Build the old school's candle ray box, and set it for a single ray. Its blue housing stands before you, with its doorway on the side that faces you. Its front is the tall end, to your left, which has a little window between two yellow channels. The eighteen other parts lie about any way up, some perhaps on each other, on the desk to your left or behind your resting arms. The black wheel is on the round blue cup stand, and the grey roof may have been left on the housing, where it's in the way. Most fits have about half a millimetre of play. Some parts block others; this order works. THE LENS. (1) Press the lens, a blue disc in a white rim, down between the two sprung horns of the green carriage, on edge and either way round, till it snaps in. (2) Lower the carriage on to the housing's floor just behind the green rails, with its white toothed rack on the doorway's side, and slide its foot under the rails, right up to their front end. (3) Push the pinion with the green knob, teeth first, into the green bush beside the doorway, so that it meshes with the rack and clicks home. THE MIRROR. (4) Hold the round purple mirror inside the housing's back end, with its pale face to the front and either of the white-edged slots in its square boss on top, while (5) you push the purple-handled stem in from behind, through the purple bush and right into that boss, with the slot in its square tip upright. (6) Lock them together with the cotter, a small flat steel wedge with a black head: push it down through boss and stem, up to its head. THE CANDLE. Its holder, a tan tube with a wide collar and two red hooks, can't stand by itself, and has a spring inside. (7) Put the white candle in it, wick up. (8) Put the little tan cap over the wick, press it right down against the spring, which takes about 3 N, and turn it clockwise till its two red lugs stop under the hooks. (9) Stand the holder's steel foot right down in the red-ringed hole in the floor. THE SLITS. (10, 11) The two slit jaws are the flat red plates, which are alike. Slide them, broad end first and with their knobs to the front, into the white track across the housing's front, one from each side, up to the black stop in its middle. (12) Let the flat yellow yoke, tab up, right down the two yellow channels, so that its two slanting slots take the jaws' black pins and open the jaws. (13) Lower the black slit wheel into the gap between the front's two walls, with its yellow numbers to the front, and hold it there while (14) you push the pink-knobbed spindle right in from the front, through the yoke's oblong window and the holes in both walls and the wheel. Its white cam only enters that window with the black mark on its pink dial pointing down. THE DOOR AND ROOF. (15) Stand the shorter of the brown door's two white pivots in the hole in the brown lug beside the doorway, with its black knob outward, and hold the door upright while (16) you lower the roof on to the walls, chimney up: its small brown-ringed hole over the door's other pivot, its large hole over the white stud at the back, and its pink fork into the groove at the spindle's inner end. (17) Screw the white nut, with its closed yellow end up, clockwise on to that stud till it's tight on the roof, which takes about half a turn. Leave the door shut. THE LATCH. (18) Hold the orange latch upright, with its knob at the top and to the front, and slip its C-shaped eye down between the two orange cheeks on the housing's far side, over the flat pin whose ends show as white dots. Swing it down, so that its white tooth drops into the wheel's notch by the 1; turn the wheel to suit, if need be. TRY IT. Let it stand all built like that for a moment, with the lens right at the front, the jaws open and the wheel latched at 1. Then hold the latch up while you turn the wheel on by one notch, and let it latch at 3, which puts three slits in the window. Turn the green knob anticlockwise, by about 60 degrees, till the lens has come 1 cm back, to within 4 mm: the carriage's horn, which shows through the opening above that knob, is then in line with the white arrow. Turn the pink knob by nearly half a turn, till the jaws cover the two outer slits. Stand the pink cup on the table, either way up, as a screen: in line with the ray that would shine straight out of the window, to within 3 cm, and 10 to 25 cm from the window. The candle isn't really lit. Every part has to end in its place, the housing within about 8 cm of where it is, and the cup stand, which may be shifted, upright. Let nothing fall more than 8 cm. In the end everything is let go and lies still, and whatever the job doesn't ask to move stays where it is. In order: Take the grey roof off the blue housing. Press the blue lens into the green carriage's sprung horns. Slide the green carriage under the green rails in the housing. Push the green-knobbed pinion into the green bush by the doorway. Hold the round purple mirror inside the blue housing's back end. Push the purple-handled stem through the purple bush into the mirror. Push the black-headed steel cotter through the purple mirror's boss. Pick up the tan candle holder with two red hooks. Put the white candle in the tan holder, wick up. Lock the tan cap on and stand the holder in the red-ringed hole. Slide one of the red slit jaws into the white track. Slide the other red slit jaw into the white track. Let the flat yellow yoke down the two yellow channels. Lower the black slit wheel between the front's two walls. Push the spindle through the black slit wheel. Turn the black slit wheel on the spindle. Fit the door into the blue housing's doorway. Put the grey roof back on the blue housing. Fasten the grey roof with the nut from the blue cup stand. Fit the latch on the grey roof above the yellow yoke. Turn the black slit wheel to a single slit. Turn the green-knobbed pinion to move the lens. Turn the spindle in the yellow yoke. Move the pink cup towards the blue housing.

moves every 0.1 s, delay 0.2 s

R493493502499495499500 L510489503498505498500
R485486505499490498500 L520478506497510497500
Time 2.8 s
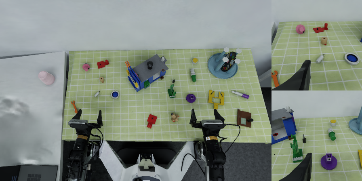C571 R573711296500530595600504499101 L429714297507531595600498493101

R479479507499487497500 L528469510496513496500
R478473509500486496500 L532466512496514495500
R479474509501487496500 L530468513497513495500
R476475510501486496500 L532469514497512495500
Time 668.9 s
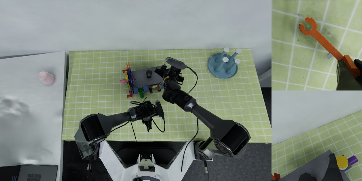C571 R530694347507562578593525472041 L501742290496600499527500404016

L505504501
L504506501
L503507500
L501505499
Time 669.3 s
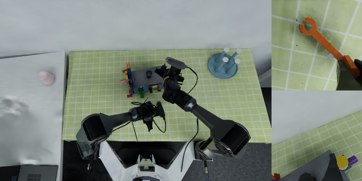C571 R530694347507562578593525472041 L502744291497600500527500404016

L500502499
hold
hold
hold
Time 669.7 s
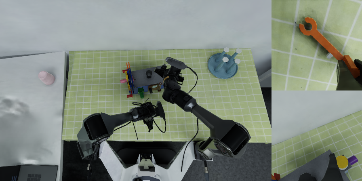C571 R530694347507562578593525472041 L503746291498600500527500404016

L500501499500500499490
L500504500
L501505500
L501506500
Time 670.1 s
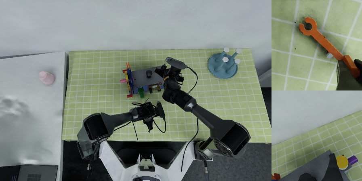C571 R530694347507562578593525472041 L502746291498600500528500404016

L500505500
L500503500
hold
hold
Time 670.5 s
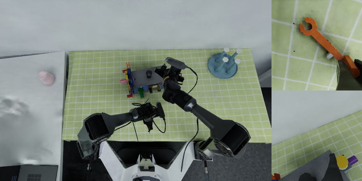C571 R530694347507562578593525472041 L503748291499600500528500404016

hold
L500500500499500500514
L500500500499501500512
L500500500500500500508
hold
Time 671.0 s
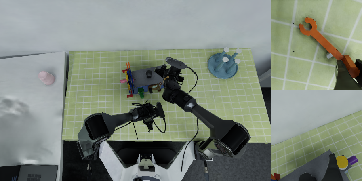C571 R530694347507562578593525472041 L503748290499600499528500404023

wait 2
L499494501
L499488500
L499476500
L501465500
L501471501
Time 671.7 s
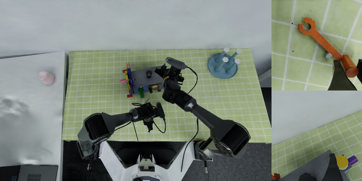C571 R530694347507562578593525472041 L503747290499600499528500404027

L500483500
L499492499
L499495499
L500495499
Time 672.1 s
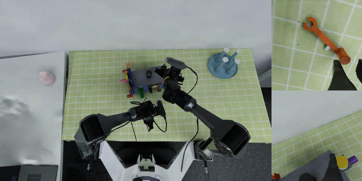C571 R530694347507562578593525472041 L503740291499600500528500404027

L500495499
L500496500
L501497500
L501498500
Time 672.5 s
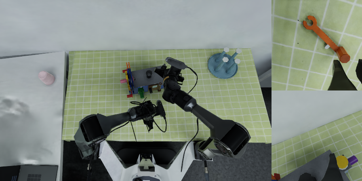C571 R530694347507562578593525472041 L503740290499600499528500404027

hold
hold
hold
hold
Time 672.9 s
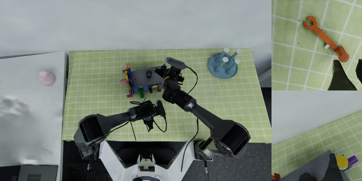C571 R530694347507562578593525472041 L503739290499600500528500404027

L496502511505499499500
L493504523510497497500
L488506532515496495500
L487508537517495493500
L487507538519496491505
L488506537519496488505
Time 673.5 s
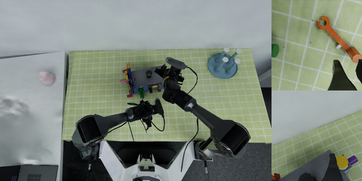C571 R530694347507562578593525472041 L501740296502599510529509405027

L491506529517497484500
L494507520515497481500
L498506507510498478505
L500504497505499476505
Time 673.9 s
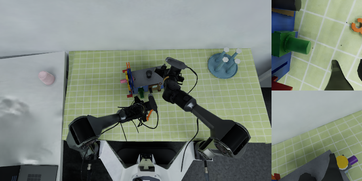C571 R530694347507562578593525472041 L496741307514594530535524409031

L502498487502503475500
L502493481500505475500
L502490472498508477500
L502490468496509480500
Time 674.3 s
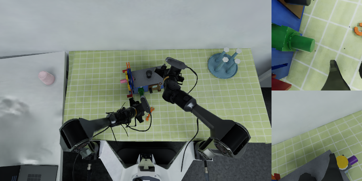C571 R530694347507562578593525472041 L495742306536586537540521411036

L501493473497507484500
L500495477496505488500
L499496480496505491500
L499497482496504493500
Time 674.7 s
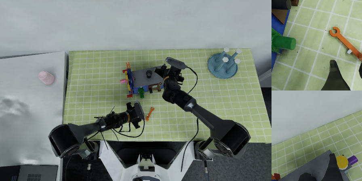C571 R530694347507562578593525472041 L495739297556578529535510407036

L499498483496504494500
L499499486496503495500
L498499487496502495500
L498500487496502496500
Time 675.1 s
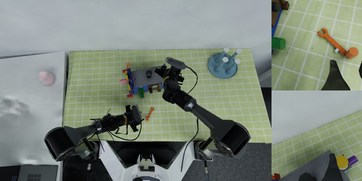C571 R530694347507562578593525472041 L495737293562574525531505405036

L498500487497502496500
L499500488497502496500
L499500492497502497500
L500500495497501497500
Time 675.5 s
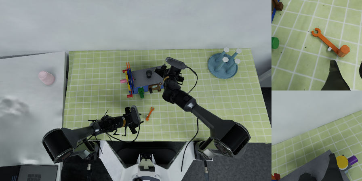C571 R530694347507562578593525472041 L495736289565573522529502404036

L499501496
L500501496
L499502496
L499502496
